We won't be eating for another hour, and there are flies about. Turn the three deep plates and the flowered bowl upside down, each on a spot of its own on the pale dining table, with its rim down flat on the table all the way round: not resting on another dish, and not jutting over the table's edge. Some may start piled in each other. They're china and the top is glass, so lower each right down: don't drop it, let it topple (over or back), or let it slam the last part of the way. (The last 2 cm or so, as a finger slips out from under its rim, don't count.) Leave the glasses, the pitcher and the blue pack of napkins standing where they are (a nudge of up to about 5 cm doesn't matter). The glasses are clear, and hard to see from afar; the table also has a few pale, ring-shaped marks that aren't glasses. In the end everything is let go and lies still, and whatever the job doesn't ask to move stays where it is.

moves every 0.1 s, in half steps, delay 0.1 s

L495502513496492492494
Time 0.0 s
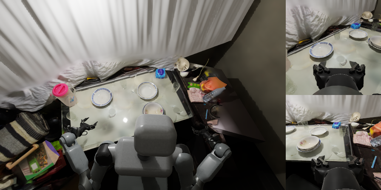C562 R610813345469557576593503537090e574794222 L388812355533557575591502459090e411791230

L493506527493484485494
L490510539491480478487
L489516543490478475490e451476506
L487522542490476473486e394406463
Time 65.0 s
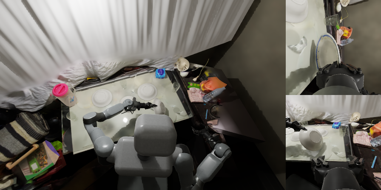C562 R610813345469557576593503537090e574794222 L533823392595530512530405503007e398769333

L500508500
L500514500
L497520497
L492520497e502488511
L486512497499502502514e496478511
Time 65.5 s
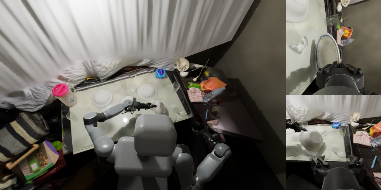C562 R610813345469557576593503537090e574794222 L532825392595529512529404503007e398769333

L481504500501502504507
L470508500500500506519
L462518493500500506513
L458526492499500508525
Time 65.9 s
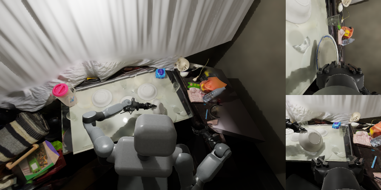C562 R610813345469557576593503537090e574794222 L529825392594531512531405503022e396766334

L455534490499500510518e479476499
L455544490499500510526e484476503
L454550492498500512517
L457558495498500512523
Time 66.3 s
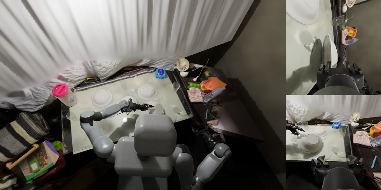C562 R610813345469557576593503537090e574794222 L521831390593535512535406504052e393763333

L461560497500500513515
L463568496498500512509
L463574496499500510500
L470572496499500510500
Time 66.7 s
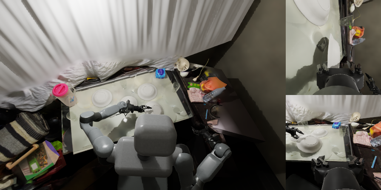C562 R610813345469557576593503537090e574794222 L515841390590541511541409504071e393763333

L474568495499500510500e513502511
L482556496499500508500e514498514
L484550498499500508500
L487536500500500506500
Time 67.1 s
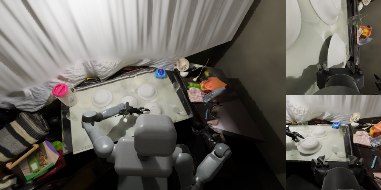C562 R610813345469557576593503537090e574794222 L511853389588546511545411504071e395764334

L488530498
L480522495498500506500
L470518494497500508500e492482506
L463512496499500508500e487474506
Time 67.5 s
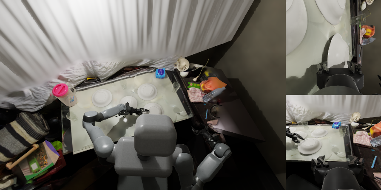C562 R610813345469557576593503537090e574794222 L509857389587548511548412505071e396765335

L463508496499500508500
L467506492500500506500
L467506492500500506500
L467506492500500506500
